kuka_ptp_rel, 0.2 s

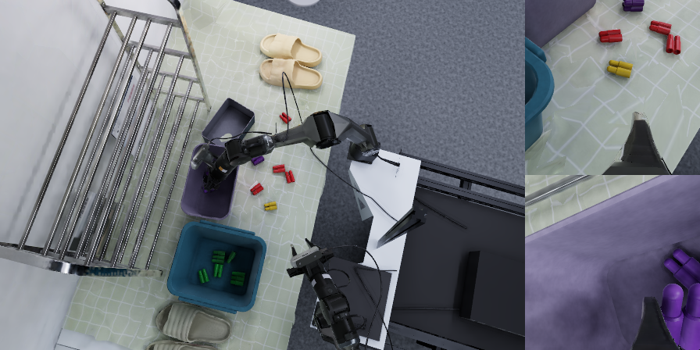R joints 28 125 -113 3 53 43, 478 -23 121, 37 26 -89, -18 -92 -34, 43. L joints -56 37 -23 10 24 -16, 146 112 178, 50 -64 -58, -77 -64 5, 43. Camera 239 219 1309, 6 -25 -97, -97 -26 0

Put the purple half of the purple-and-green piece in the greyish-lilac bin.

R: PTP_REL {A1 1.79, A2 5.53, A3 -1.95, A4 -0.25, A5 -3.62, A6 7.48}
R: GRIP(0.0)
